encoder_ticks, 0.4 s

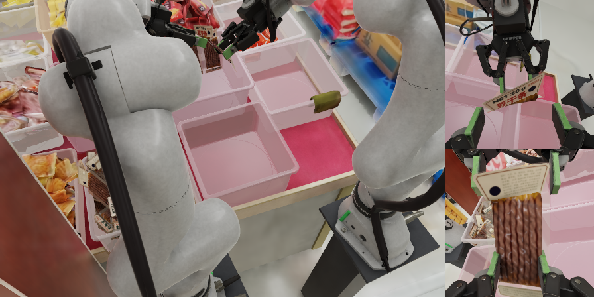R joints 0 14 -2 -115 62 93 -107, 517 -59 352, -22 89 -40, 93 6 -37, 48. L joints 8 10 -14 -114 -63 102 100, 534 3 406, -15 -88 -46, -94 -2 35, 83. Camera -283 304 1113, 53 -24 -82, -41 -91 0
2044,2213,2026,738,2756,3106,834,48,2141,2156,1889,754,1336,3213,3183,83

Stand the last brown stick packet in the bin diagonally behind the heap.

2044,2208,2026,733,2755,3108,836,8,2112,2164,1865,725,1305,3281,3206,84
